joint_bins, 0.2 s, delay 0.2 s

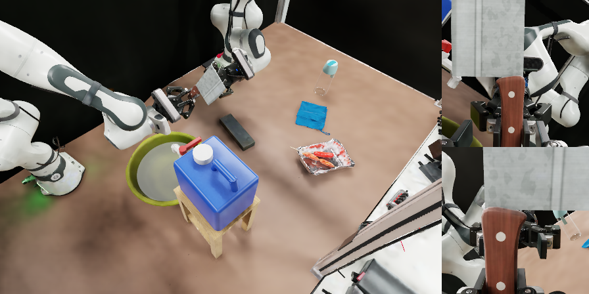R joints 48 -2 6 -144 136 122 -122, 248 47 325, -1 100 -4, 83 -1 -55, 28. L joints -54 -15 20 -161 -120 107 119, 267 90 338, -2 -100 9, -82 6 57, 62. Camera 842 -366 1004, -41 39 -82, 68 73 0

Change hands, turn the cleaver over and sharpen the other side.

128 128 128 128 128 128 128 0 128 128 128 128 128 128 128 178
